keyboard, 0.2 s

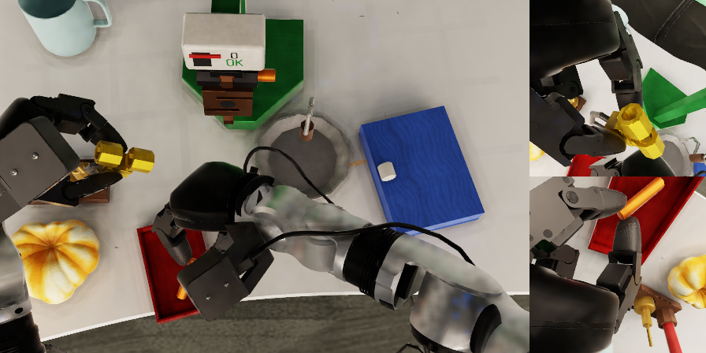R -79 741 173, -16 91 -37, -92 -1 39, 9, tips 4 76 128, 3 92 123, -44 44 62. L -144 585 228, 72 69 -1, -2 0 -100, 17, tips 17 -70 128, 17 -91 131, -33 -36 59. Camera 777, 0 94 35, 100 0 0

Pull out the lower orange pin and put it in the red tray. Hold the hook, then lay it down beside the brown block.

R> r1 z18 thumb -1 -5 2 index -1 3 1 L> x17
